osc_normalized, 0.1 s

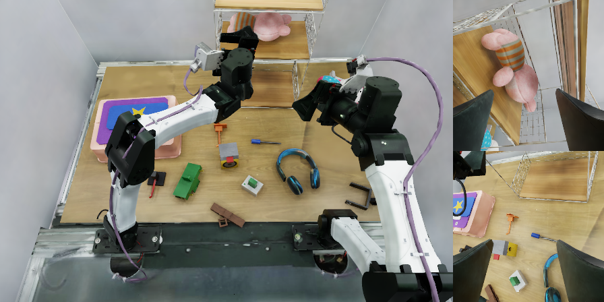R 282 -229 299, 86 39 -33, 24 -88 -42, 82. L 485 -58 337, 99 15 2, 1 -24 97, 81. Camera -167 -19 861, 49 2 -87, -1 -100 -2

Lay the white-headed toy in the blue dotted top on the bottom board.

[0.068, -0.050, -0.041, -0.058, -0.003, 0.037, -1.00, 0.000, 0.000, 0.000, 0.000, 0.000, 0.000, -0.99]
